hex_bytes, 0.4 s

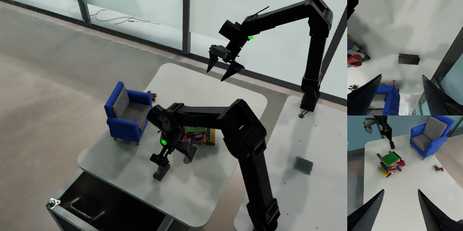R 166 835 964, -56 64 -52, -68 0 73, 74. L -32 928 637, -12 99 7, -44 1 -90, 89. Camera 1024, 0 75 66, 100 0 0

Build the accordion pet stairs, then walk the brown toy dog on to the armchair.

80080080080080080036D7F68808EE7FB7D98550C1
